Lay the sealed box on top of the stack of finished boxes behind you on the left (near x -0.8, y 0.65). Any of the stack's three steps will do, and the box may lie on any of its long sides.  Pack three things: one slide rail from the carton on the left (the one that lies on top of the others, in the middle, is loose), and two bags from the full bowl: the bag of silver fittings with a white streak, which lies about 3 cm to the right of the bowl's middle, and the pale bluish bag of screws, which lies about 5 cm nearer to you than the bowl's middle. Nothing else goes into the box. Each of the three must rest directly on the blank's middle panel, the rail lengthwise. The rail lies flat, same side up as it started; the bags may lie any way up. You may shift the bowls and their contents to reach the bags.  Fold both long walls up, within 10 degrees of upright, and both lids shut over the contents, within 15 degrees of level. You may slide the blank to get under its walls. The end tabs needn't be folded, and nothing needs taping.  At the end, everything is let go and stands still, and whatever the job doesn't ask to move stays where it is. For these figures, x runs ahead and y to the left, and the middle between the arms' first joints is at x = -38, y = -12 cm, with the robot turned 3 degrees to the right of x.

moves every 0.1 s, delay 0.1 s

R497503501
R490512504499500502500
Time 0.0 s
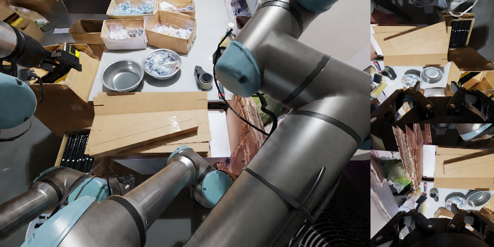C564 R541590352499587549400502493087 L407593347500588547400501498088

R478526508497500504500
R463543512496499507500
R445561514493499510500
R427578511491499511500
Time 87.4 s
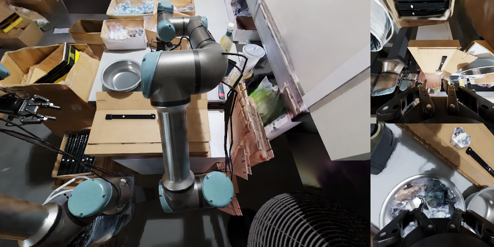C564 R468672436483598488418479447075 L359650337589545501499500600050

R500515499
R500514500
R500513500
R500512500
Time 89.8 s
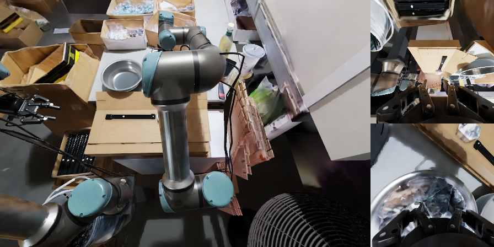C564 R468682436483598489418479447076 L359650337589545501499500600050

R500502499
R500502499
R500502499
R500502499
R500502499
R500502499
R500502499
R500502499
R500502499
R500502499
R500502499500500500460
R500502499500500500460
R500502499500500500460
hold
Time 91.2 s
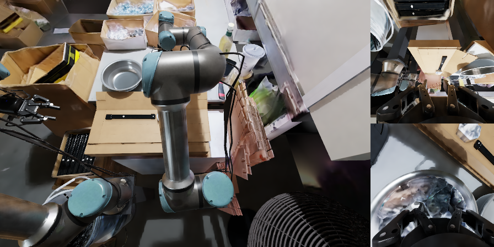C564 R468682436483598489418479447068 L359650337589545501499500600050

R501501499500500500460
R501498498500500500460
R501491498500500500460
R501485498500500500460
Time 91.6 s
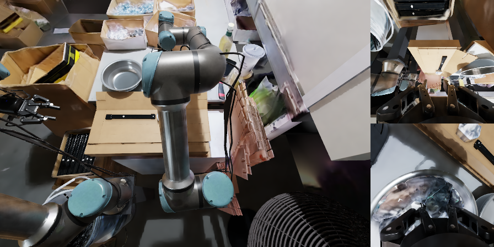C564 R468682436483598489418479447054 L359650337589545501499500600050

R501480499500500500460
R500475500
R500472501
R500471501
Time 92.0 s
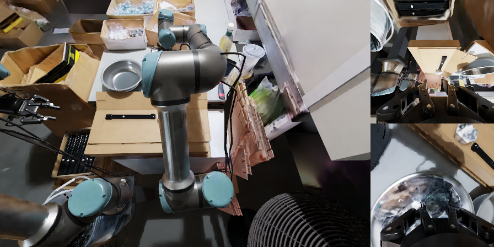C564 R468678436483598488418479447054 L359650337589545501499500600050

R500471501
R500475501
R500475501
R500475500
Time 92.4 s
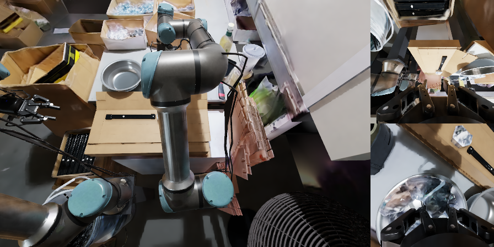C564 R468673435483598488418479447054 L359650337589545501499500600050

R500474500
R500472499
R500472499
R500471499
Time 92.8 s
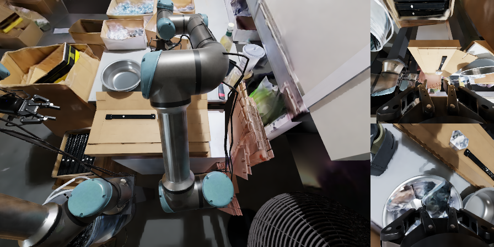C564 R468667435483598488418479447054 L359650337589545501499500600050

R500471499
R500476500
R501476498
R501476496
